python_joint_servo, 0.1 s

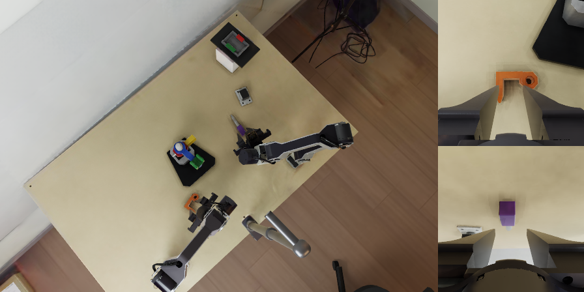R joints 58 72 23 -16 45 56, 227 -228 48, 75 -13 -64, 17 99 0, 42. L joints -81 92 54 -56 -33 83, 132 122 62, 53 14 -83, 24 -97 -1, 34. Camera 44 72 1495, 14 -13 -98, -66 -75 0
right.servo_j([1.013, 1.258, 0.404, -0.277, 0.780, 0.981])
right.gripper.move(0.042)
left.servo_j([-1.414, 1.609, 0.939, -0.976, -0.580, 1.454])
left.gripper.move(0.034)

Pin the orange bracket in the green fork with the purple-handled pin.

right.servo_j([1.015, 1.262, 0.401, -0.273, 0.782, 0.983])
right.gripper.move(0.044)
left.servo_j([-1.420, 1.582, 0.894, -0.961, -0.560, 1.444])
